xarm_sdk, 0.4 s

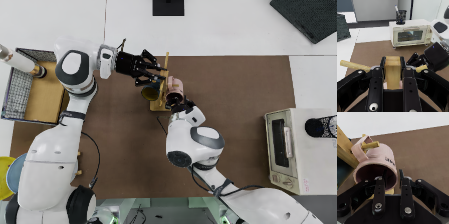R 650 -59 178, 70 -9 -71, -15 -99 -3, 27. L 704 23 331, -19 -96 -21, -98 20 0, 26. Camera 479 12 882, 15 -1 -99, -2 -100 1
right.set_servo_cartesian([650.4, -58.8, 177.7, -177.5, -44.9, -10.6])
right.set_gripper_position(263)
left.set_servo_cartesian([704.4, 23.4, 330.7, -179.6, -77.9, -101.8])
left.set_gripper_position(248)

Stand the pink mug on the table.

right.set_servo_cartesian([649.2, -60.4, 178.6, -177.6, -44.9, -10.3])
right.set_gripper_position(1)
left.set_servo_cartesian([705.3, 23.8, 328.4, -181.9, -77.9, -99.6])
left.set_gripper_position(0)
